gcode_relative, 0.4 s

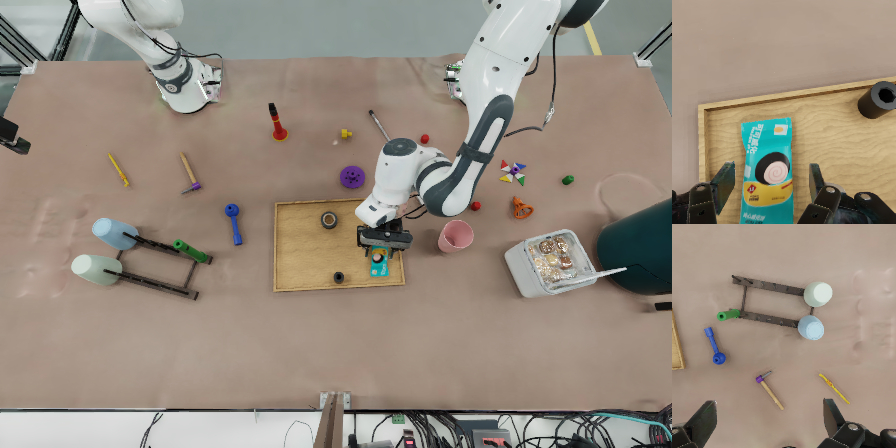R 537 -529 501, -8 -1 -100, -4 -100 1, 85. L 599 133 45, 43 -5 -90, -10 -100 1, 62. Camera 829 28 933, -34 -2 -94, 0 100 -2

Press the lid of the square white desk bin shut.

T2 G91 G1 X11.8 Y41.0 Z21.9 A-0.2 B2.1 C1.5 S2.8
